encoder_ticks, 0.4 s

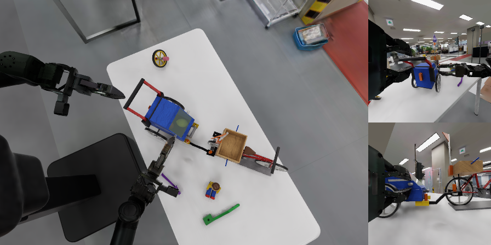R joints -20 -41 72 -94 -133 -19 32, 454 -33 113, 80 61 0, -2 3 -100, 27. L joints 47 31 20 -136 -63 -26 -7, 347 181 245, 79 -56 -24, -14 21 -97, 37. Camera 449 -166 899, 10 22 -97, 91 -42 0
1815,1576,2871,974,531,1835,2409,27,2579,2406,2281,497,1333,1752,1968,37

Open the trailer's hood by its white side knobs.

1813,1576,2871,975,531,1835,2408,27,2605,2260,2174,341,1115,1885,1799,38
